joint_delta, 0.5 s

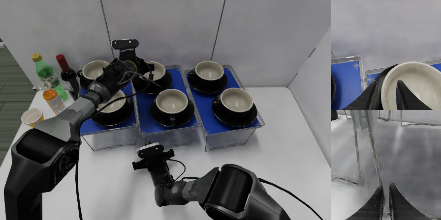R joints 62 136 -66 51 -52 -23, 369 73 41, 88 33 -34, 35 -94 0, 5. L joints -23 123 -112 30 31 -43, 590 113 232, 81 -8 -57, -4 -100 8, 21. Camera 1 8 732, 61 0 -79, 0 -100 0

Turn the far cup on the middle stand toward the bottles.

R500500500500500500495 L512545488500458504501
